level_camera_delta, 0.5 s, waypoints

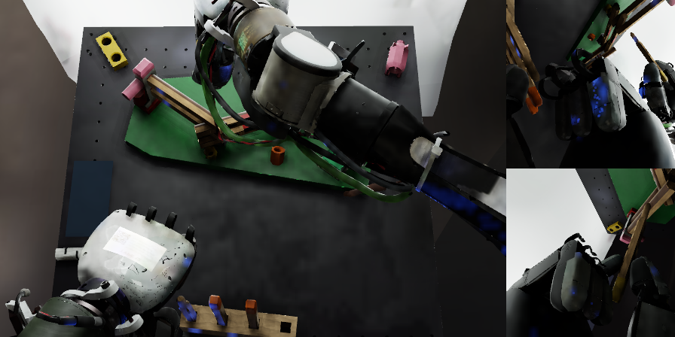R -75 659 396, -76 64 -4, 1 -5 -100, 9, tips 41 87 63, 42 53 68, 23 74 2, 36 73 -13, 47 71 -29. L -104 705 137, 50 86 -11, 19 2 98, 19, tips 35 -94 75, 32 -47 77, 25 -73 17, 41 -70 5, 56 -67 -8. Camera 854, -3 93 37, 100 3 0

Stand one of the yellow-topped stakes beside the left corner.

R499533499500500500491i500500500l500500500 L500500500500500500506t500500500i500500500
